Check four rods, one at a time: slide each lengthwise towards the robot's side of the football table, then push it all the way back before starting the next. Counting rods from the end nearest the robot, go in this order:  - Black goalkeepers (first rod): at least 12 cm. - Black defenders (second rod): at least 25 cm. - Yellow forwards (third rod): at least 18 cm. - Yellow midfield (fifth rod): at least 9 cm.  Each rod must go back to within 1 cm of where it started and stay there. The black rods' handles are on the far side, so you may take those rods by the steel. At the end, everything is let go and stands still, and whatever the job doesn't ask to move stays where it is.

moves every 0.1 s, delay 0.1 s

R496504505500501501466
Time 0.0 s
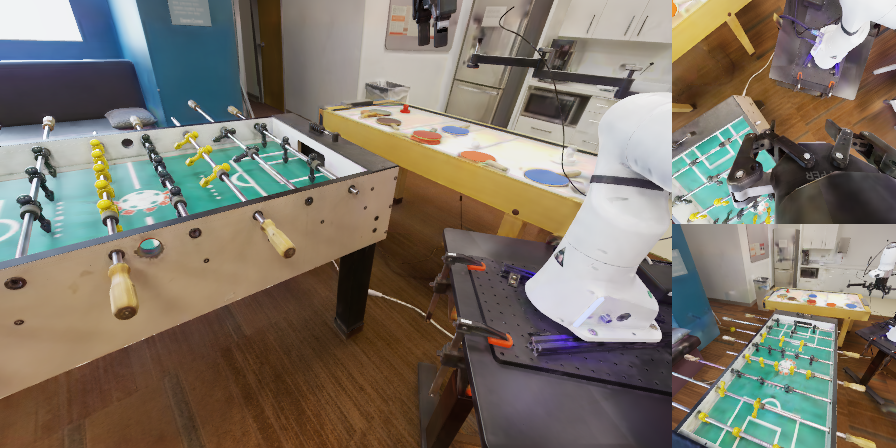C534 R546510411522598499507498400088e637449359

R493508511501502501466
R485515521501504503470
R480522530502506504480
R476526535502508505490
R475528537502509506500
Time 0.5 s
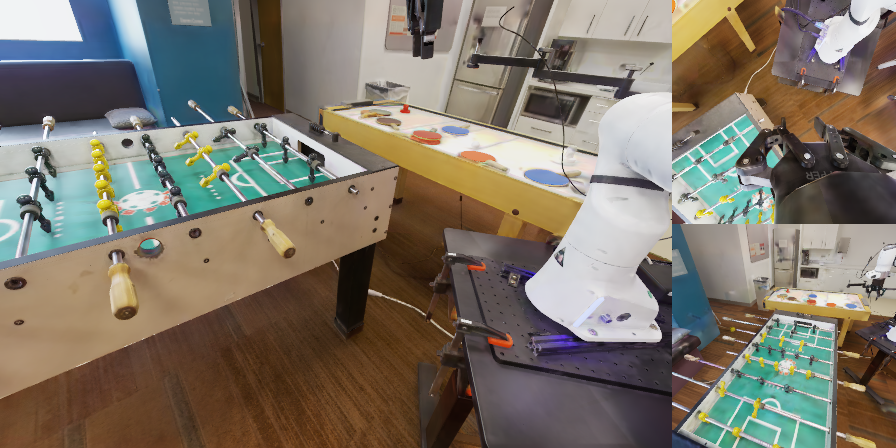C534 R542514416519598500504499400055e635448360

R474528537502510506500
R474527535502511507500
R473526534502512508500
R472525534503513509500
R473525534503513509500
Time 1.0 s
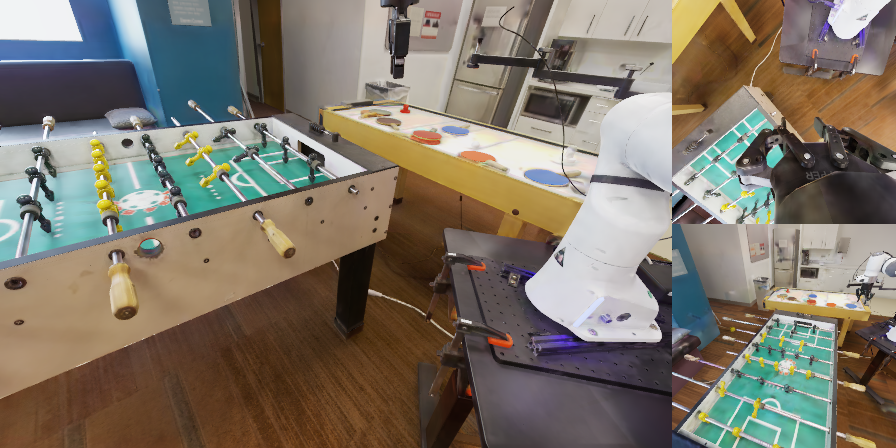C534 R533525431511599502492503400055e625448363

R473525534503514509500
R473526534503514509500
R473526535503514510500
R473526535503514510500
R474526535503515510500
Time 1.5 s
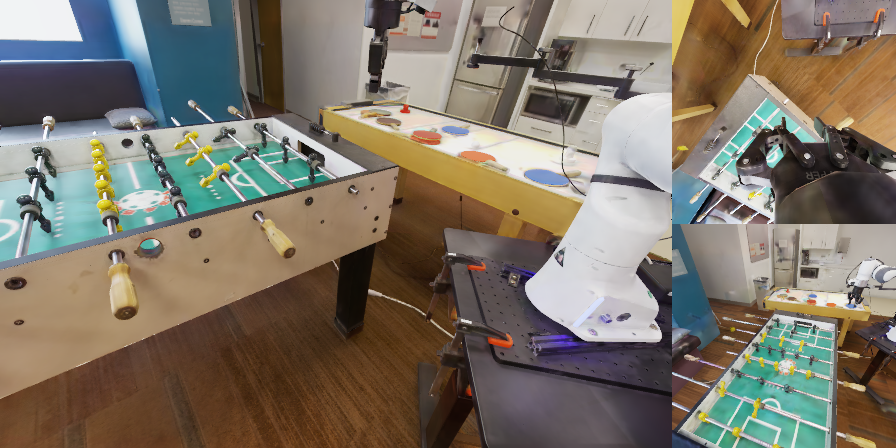C534 R524534443502600506477506403055e618448366

R474526535503515510500
R474526536503515510500
R473526537503515510500
R473525537504515510500
R473525538504515510500
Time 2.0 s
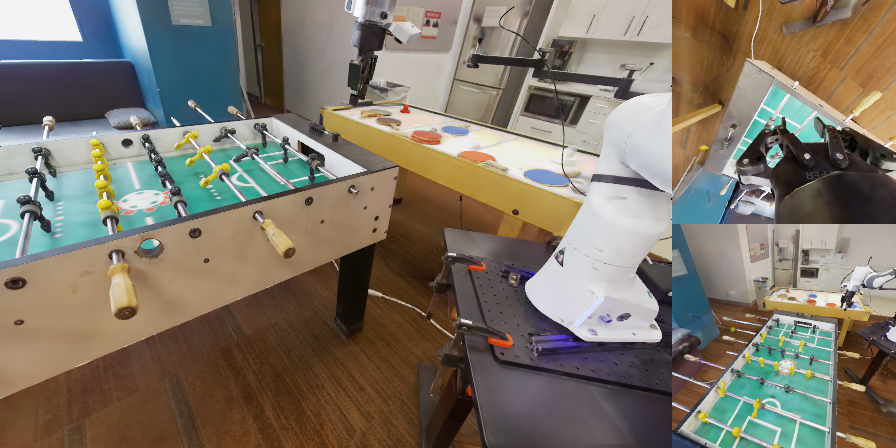C534 R515544455491599511460506408055e609450370

R472524539504515510500
R472523539504515510500
R472523541504515510500
R471524541504515510500
R471524542504514509500
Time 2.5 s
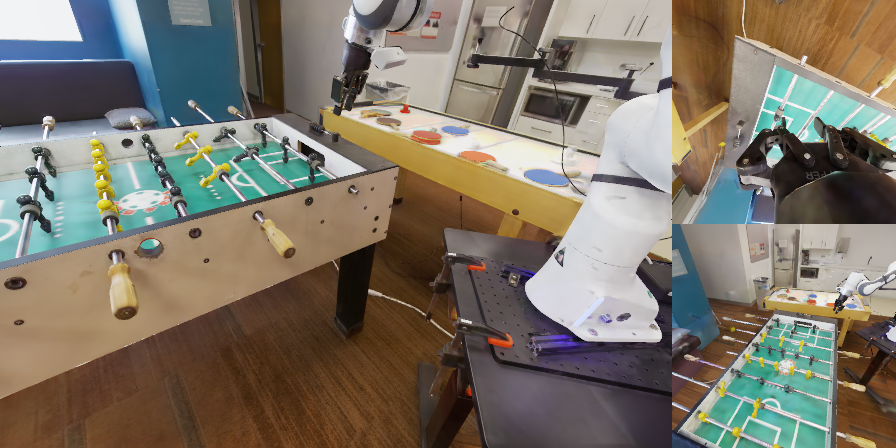C534 R507553467481596518444505417055e599454375

R471524542504514509500
R471524542504513509500
R470524542503513509500
R469525542503512508500
R469525542503512508500
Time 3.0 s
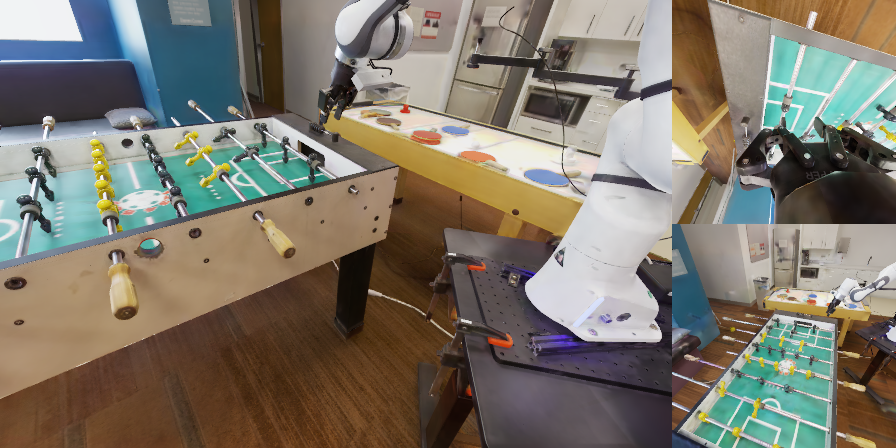C534 R498563480474593526432502427055e587461380

R468525542503511508500
R468526542503510508500
R468526542503510508500
R468526542503509507500
R468528541502508506500
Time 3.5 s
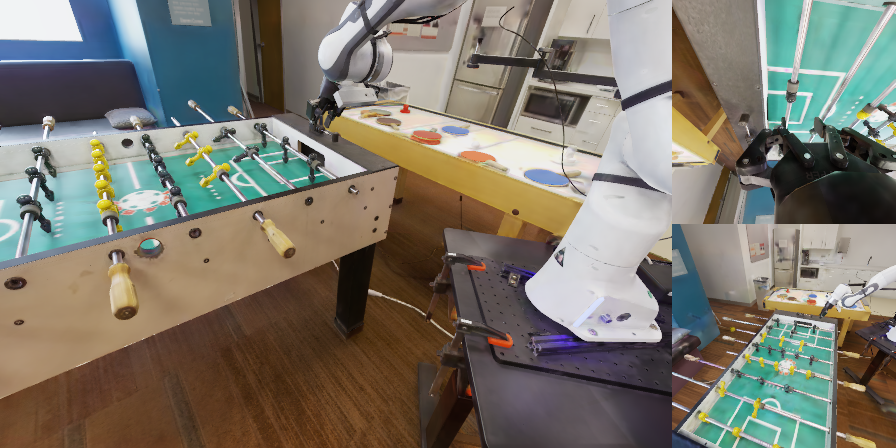C534 R490572493471590533423498436055e576471388

R468531540502506505500
R469532539502504505500
R471536536501503504500
R473540533501502503500
R474541530501502503500
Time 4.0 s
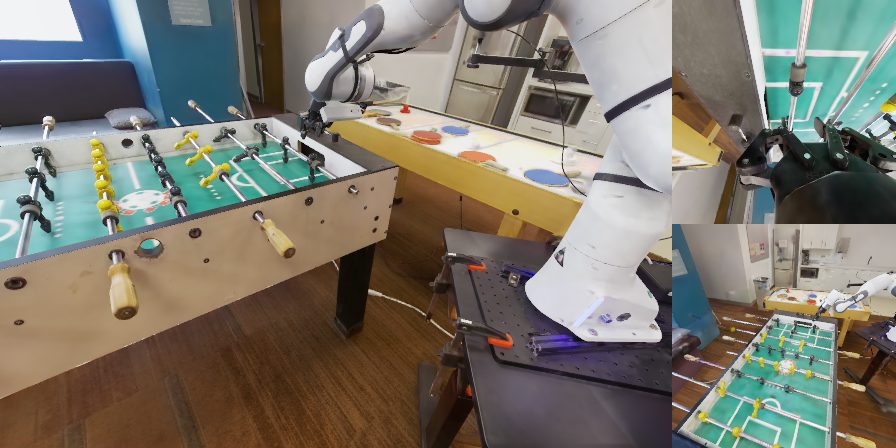C534 R481586505470588536420497440055e567487396

R476540525
R479537520
R481531517
R485519513500501503500
R487514511500501503500
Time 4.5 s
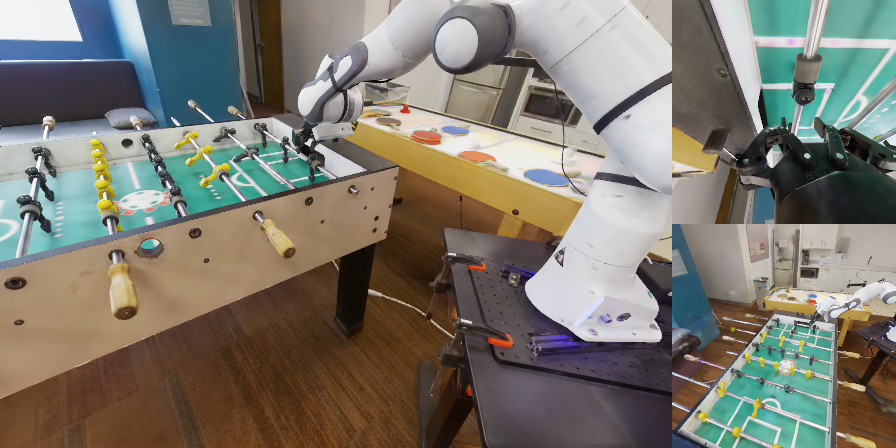C534 R477599510470588536419497441055e563500402

R489511510500501503500
R490511508
R491511507
R492511506
R492510506
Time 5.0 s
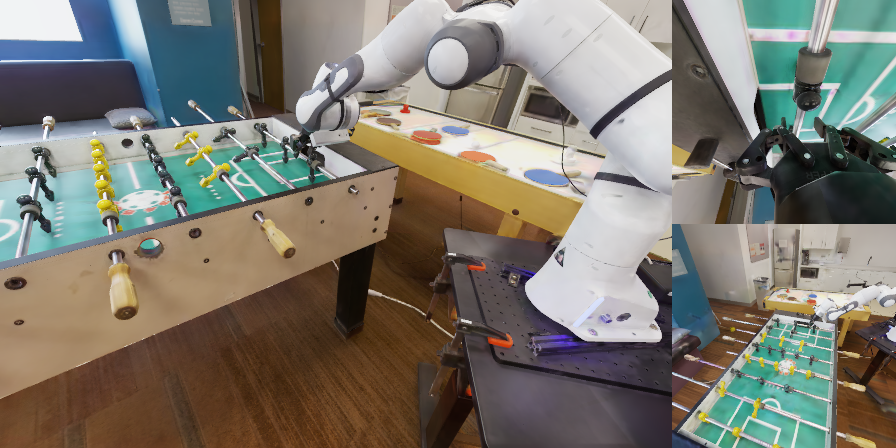C534 R475604512470588537419497441055e562506404

R492510506
R492509506
R493507505
R494504504
R495502504
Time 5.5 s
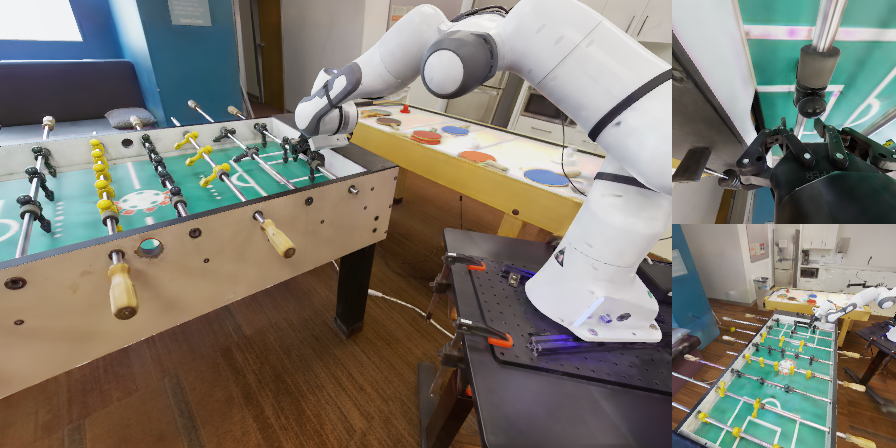C534 R474607513470588537419497441055e562509405

R495500503
R496500503
R496500503
R497500502
R498501502
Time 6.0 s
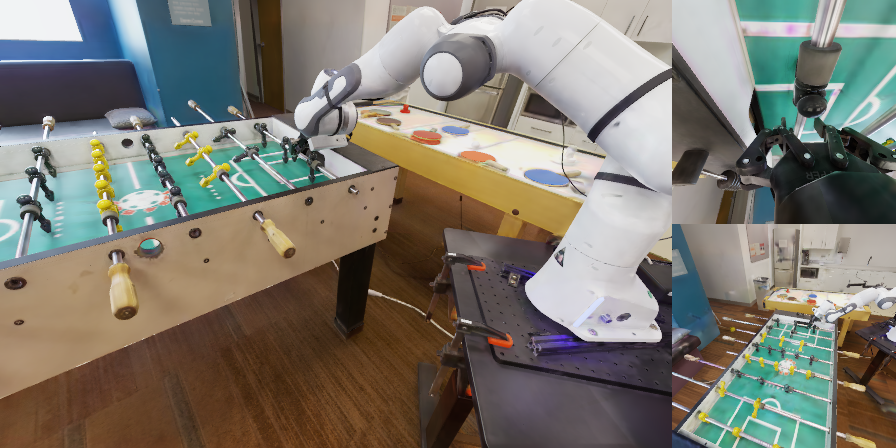C534 R473607514469588537419496441055e562510405

hold
hold
hold
hold
hold
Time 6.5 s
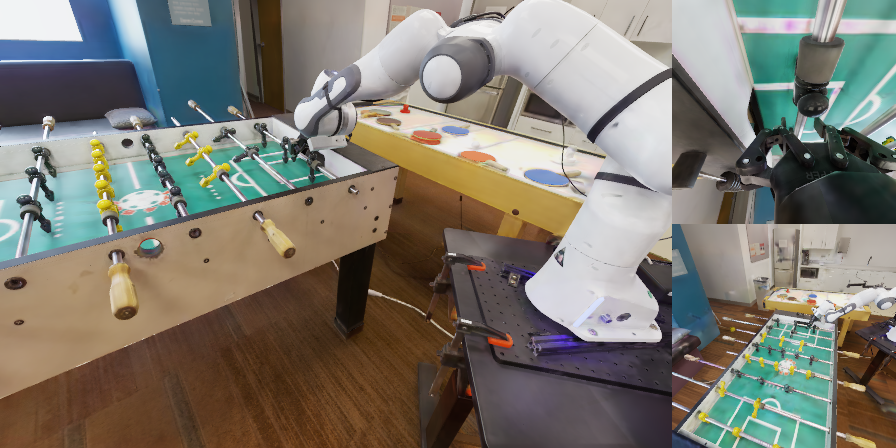C534 R473607514468587537419495442055e562511406

hold
R501499499500499500460
R501499499500499500460
R501499499500499500460
R501499499500499500460
R501499499500499500469
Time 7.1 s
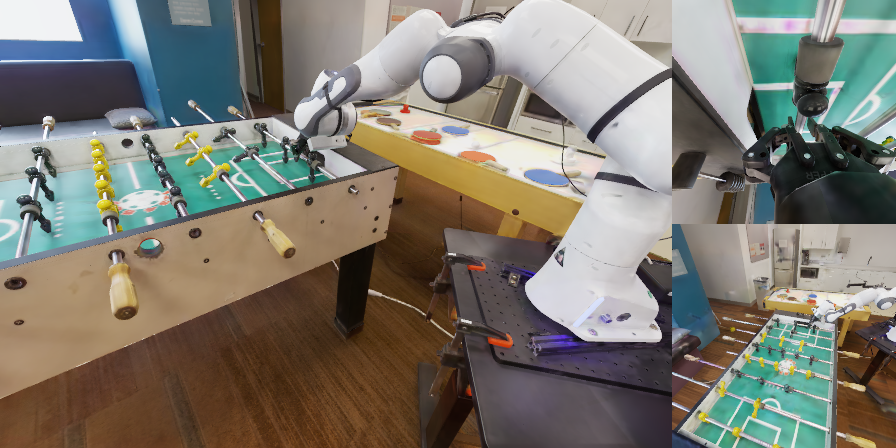C534 R473607514468587537419495442027e562511406

R500499498500499500479
R507499484500499499483
R516499472500499499483
R523499464500499499483
R530499454
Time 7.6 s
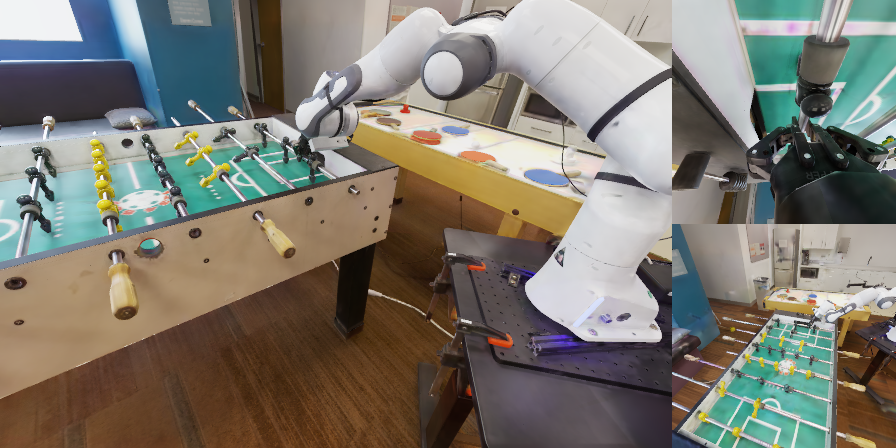C534 R475607513467586538419495442017e563508405

R536500447
R537500446
R537500447498499498490
R535500450498499498490
R532500455498500498490
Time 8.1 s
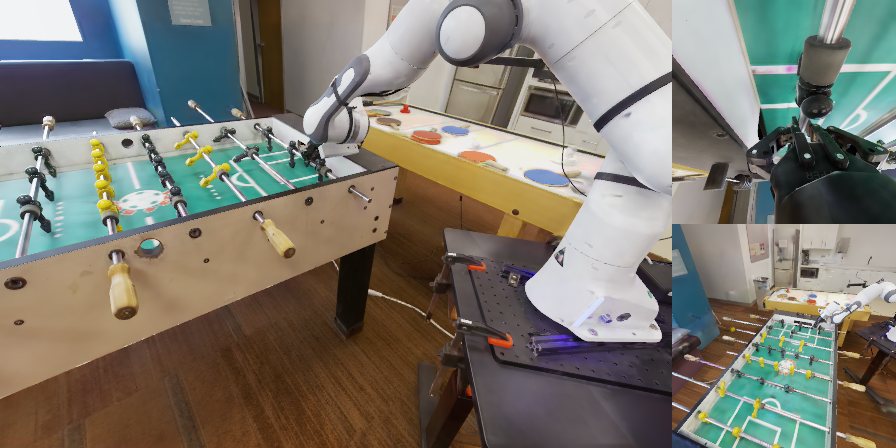C534 R482607502467586539419495442017e564497401

R525500465498500498490
R522500469498500498490
R519499473
R518499476
R517499477
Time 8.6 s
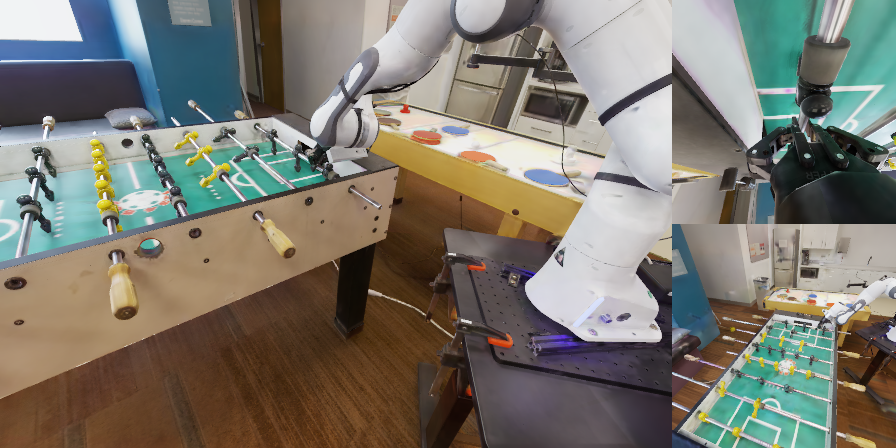C534 R489607493467586538419495442017e567489398

R516499479
R515499480
R515499481
R514499482
R512499485
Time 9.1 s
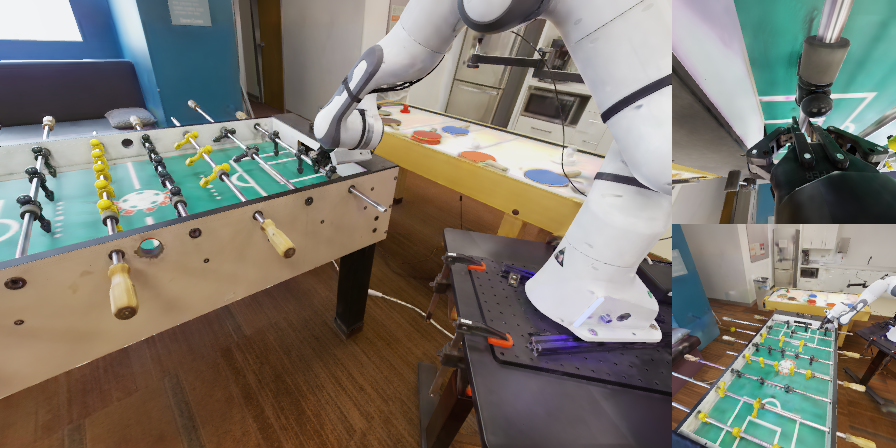C534 R491608490467587538419495442017e568486397

R510499487
R509499489
R508499490
R507499491
R507499491
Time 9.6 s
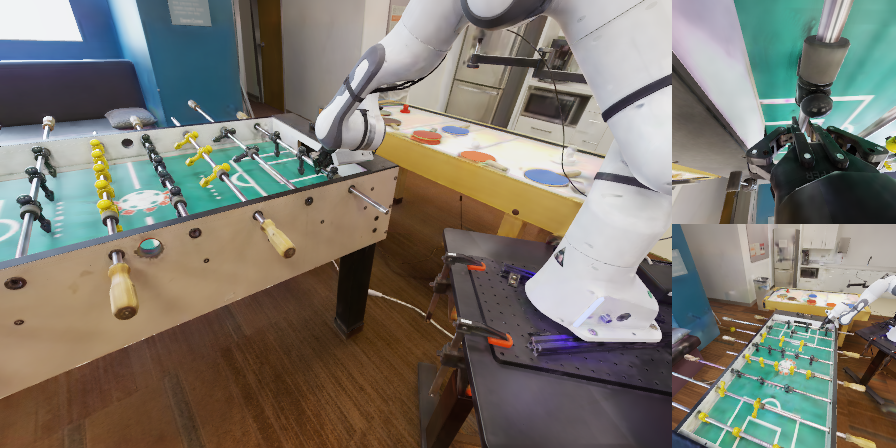C534 R492608489468587538419495442017e568485396

R507499492
R505499494
R503499497
hold
hold
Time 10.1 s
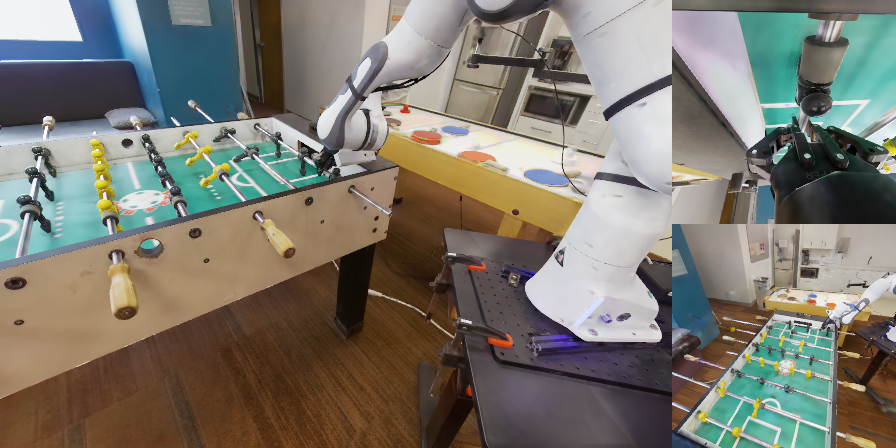C534 R494608486468587537419495442017e569484395

R499499503
R499499503
R499499503
R499499503
R499499503
R499499503
R499499503
R499499503
R499499503
R499499503
R499499503
R499499503
R499499503
R499499503
R490499515
R481499527
R475499536
R469499544
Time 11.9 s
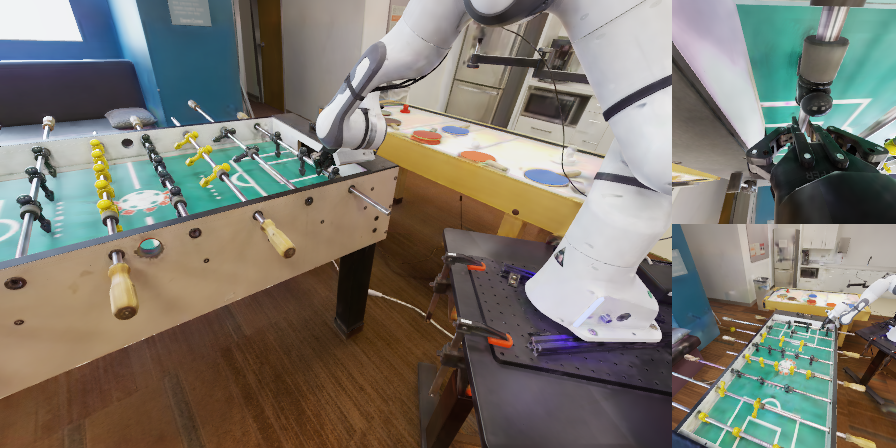C534 R492608489469588536419495441017e568486396

R466500548
R466500548
R466500548
R468500545
R473500538
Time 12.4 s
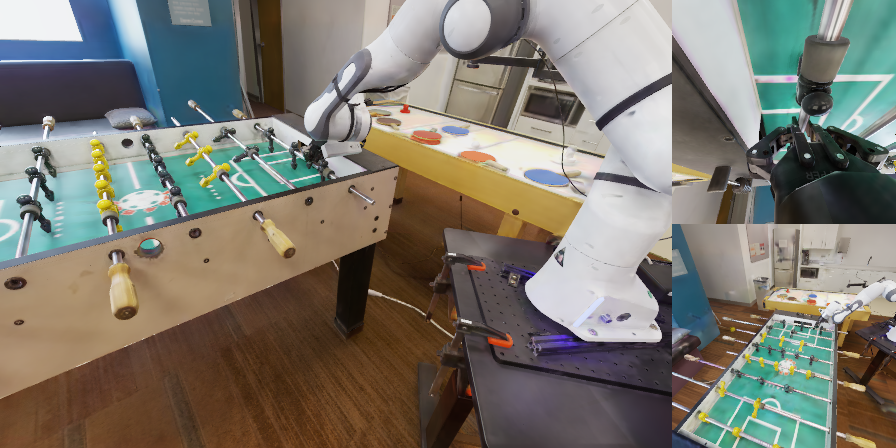C534 R482608502468588536420495441017e564497400

R476500533
R479500529
R481501526
R483501523
R485501520
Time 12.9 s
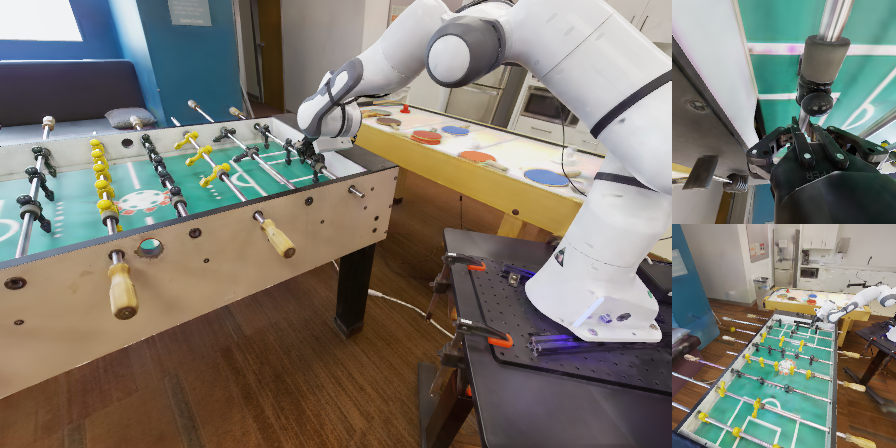C534 R477608510468588536420496441017e562505403

R488501516
R490501513
R491501512
R492501511
R492501510
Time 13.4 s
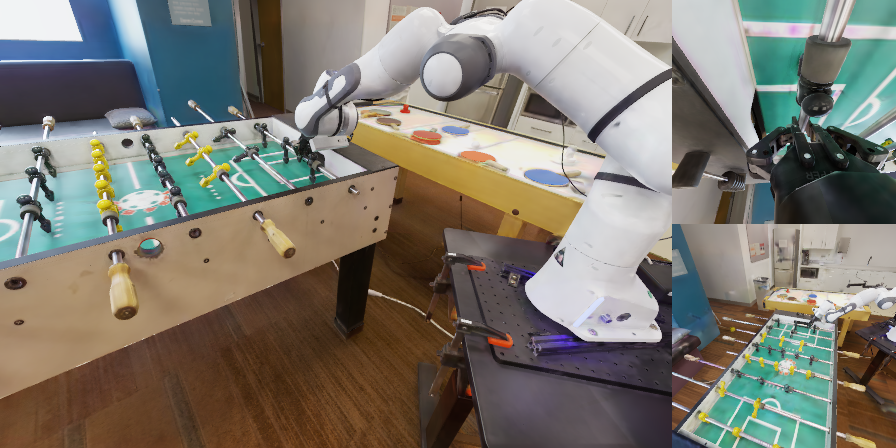C534 R474608514468587537420496440017e562510405

R493501509
R493501509
R493501509
R493501509
R493501509
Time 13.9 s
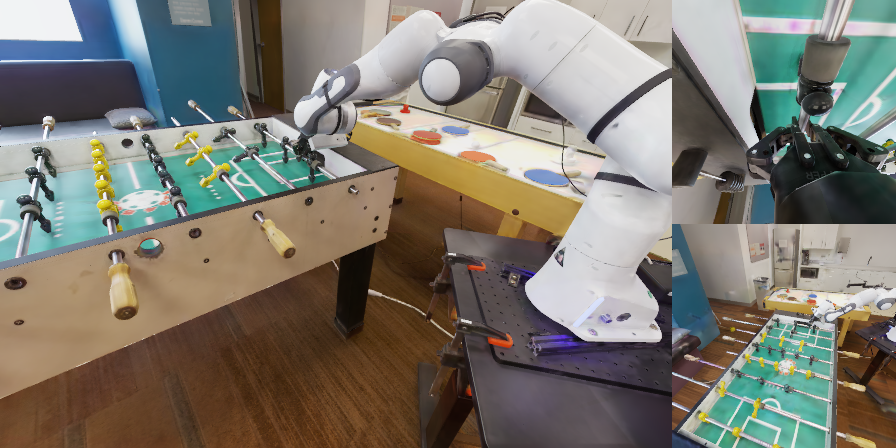C534 R473608515469588536420496440017e562512406

R493501509
R493501509
R493501509
R493501509
R493501509
R493501509501502502534
R493501509501502502534
R493500509501502502533
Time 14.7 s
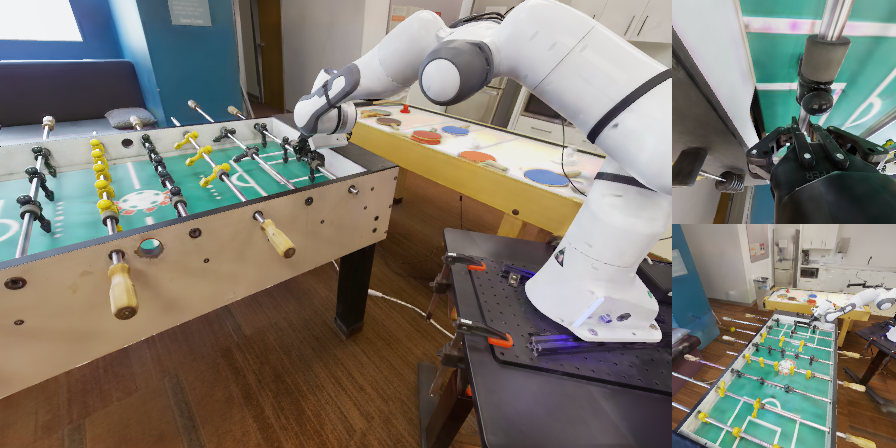C534 R472606515468588536420496440027e562513406

R499506506500502501524
R505504503499502500515
R507496501498502500506
R503473495500501502500
R499452488501501503500
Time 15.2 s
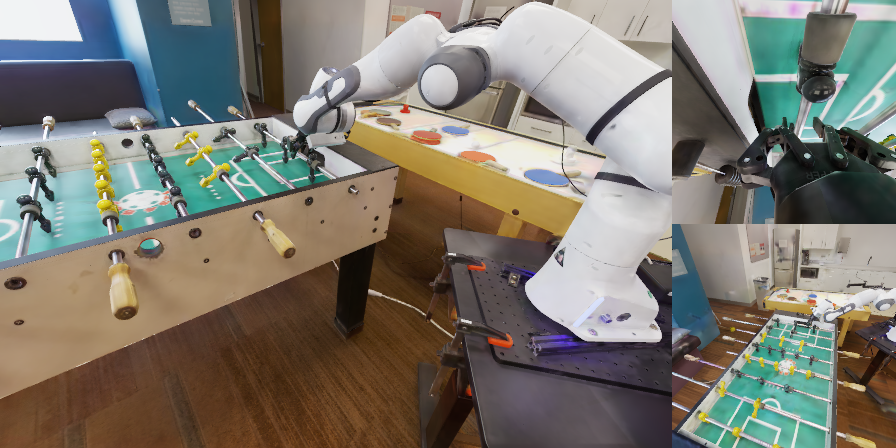C534 R471604518467586538419496441051e562513406

R489450478502501505500
R482456467502501505500
R481470462502501505500
R478485460503502505500
R477495462503502506500
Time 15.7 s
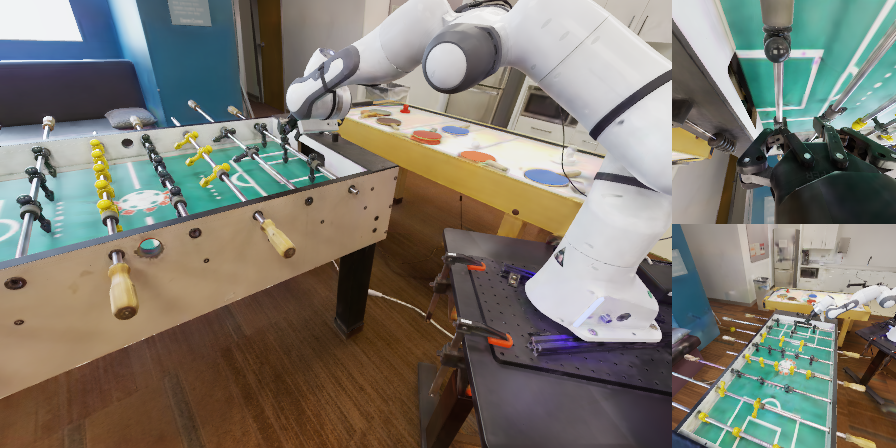C534 R462589513460581543420492441051e561507402

R478500466504502505500
R476504470504502505500
R473508474504503506500
R473511479505503506500
R475520487504503505500
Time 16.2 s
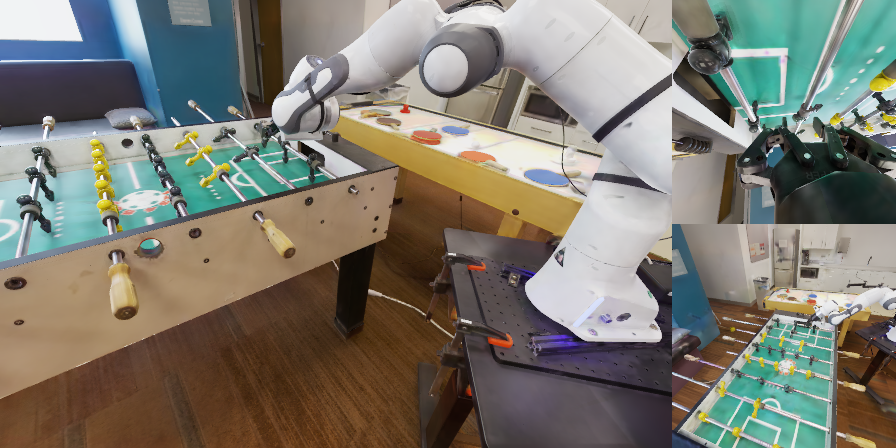C534 R448589501453574548420488441051e556509396

R477525495504502504500
R480527501504502503500
R483524505504502503500
R489515505503501502500
R491512505
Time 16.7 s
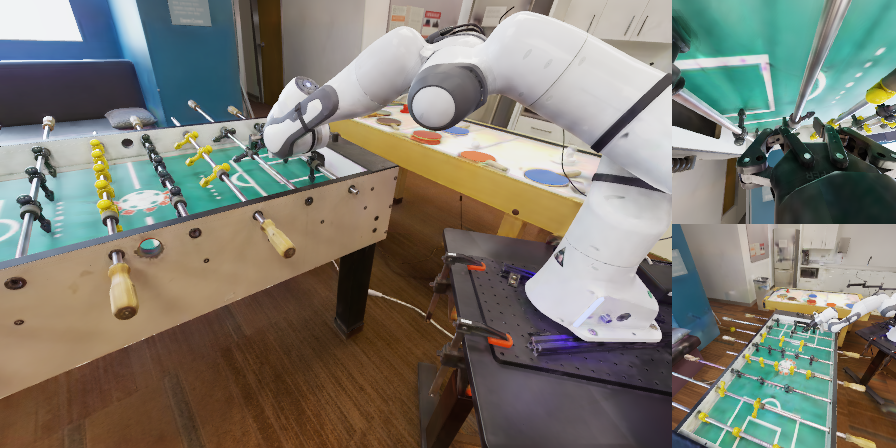C534 R441598498451571550420487442051e553520395

R493509506
R495508507
R497509507
R499510506
R499510506
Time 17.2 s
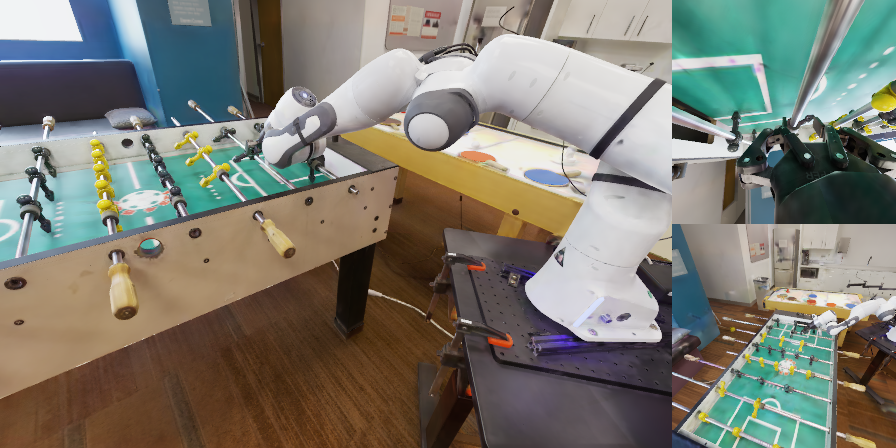C534 R438602499450569552420486441051e553528396

R500510505
R500509505
R501507505
R502504504
R503502504
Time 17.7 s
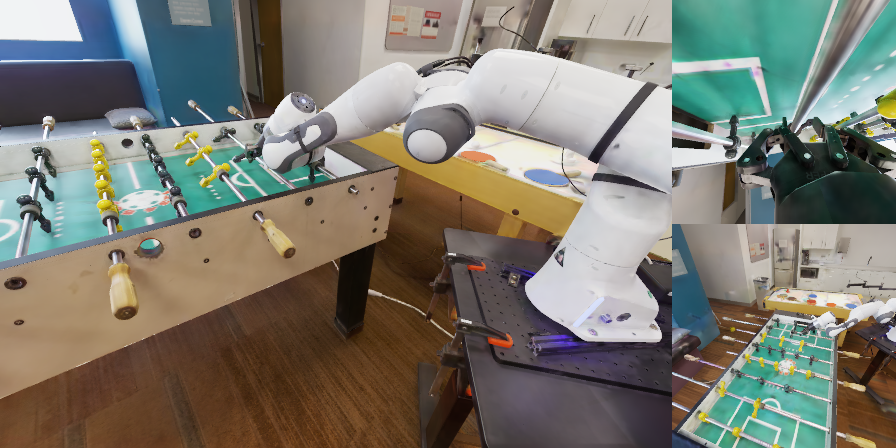C534 R436605500449569552420486441051e554534397

R503501503
R504500503
R504500503
R504500503
R503500502
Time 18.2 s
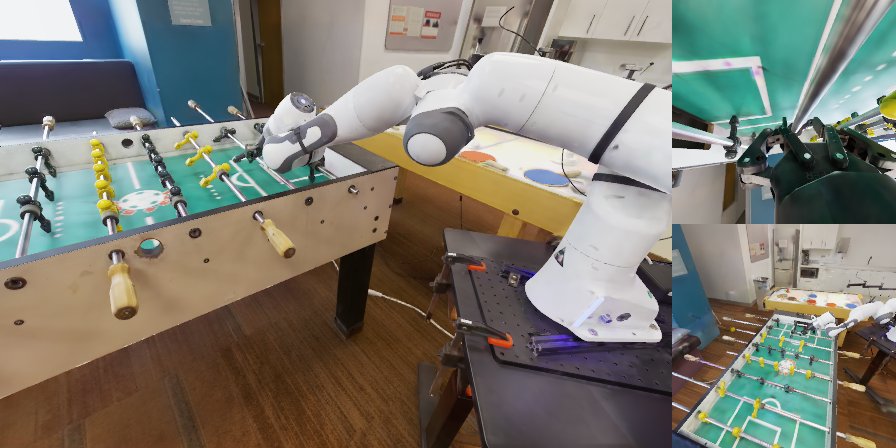C534 R437605501450569552420486441051e554535397

hold
hold
hold
hold
R500500499500500500460
R500500499500500500460
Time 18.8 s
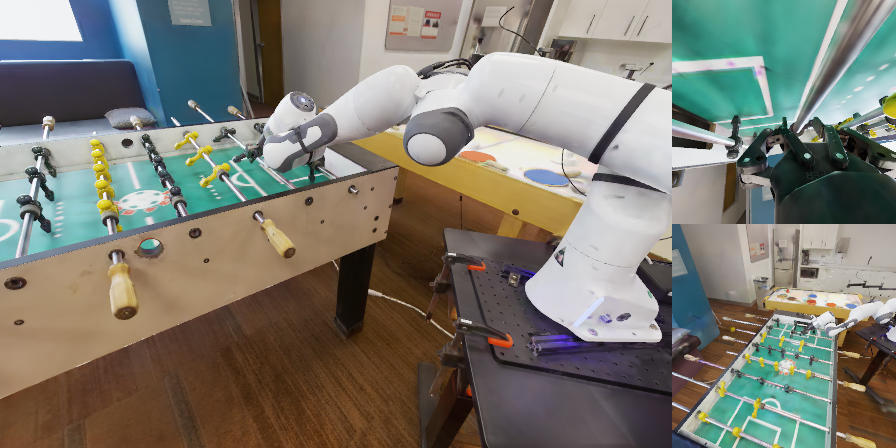C534 R437605501451570552420487442048e554535397

R500500499500500500460
R501500499500500500462
R501500499500500500472
R500500498500500500482
R508500485499500500484
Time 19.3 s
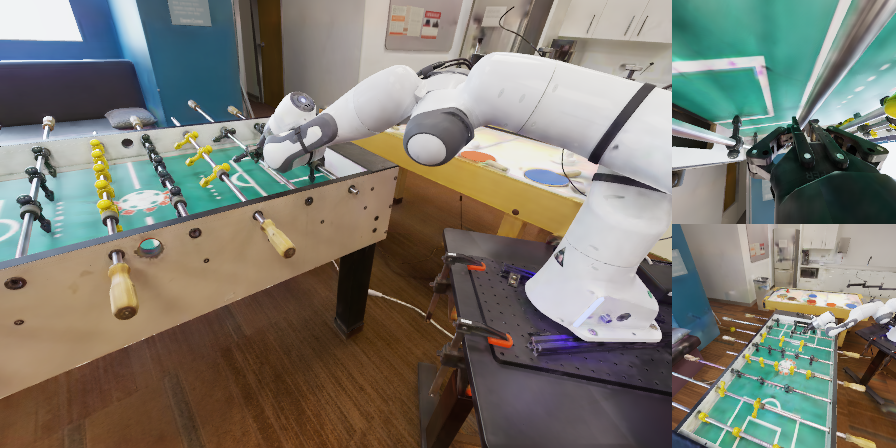C534 R437605501451570552420487442017e554534397

R517500473499500499484
R525500462498500499484
R531500453495499496490
R536501446493499495490
R538501443491498494490
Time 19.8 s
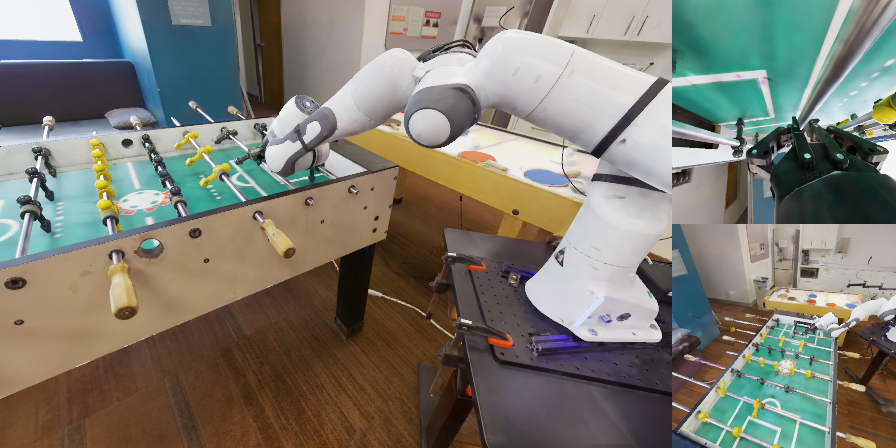C534 R441605496451569553419487442017e552524393

R540501440490498493490
R541501439489497492490
R541500439489497492490
R542500439489497492490
R542500439489497492490
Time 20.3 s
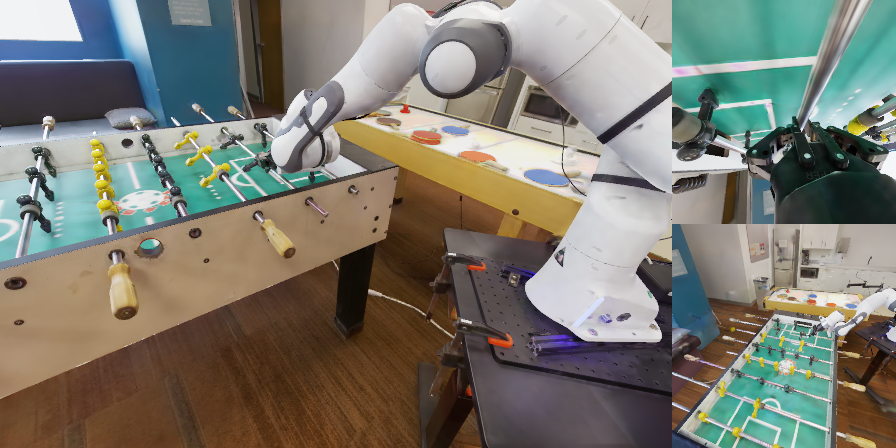C534 R453606480456578544419486443017e554503387

R541500440489497492490
R541500440489497492490
R541500441488496492490
R539499444489496493490
R531499454491497494490
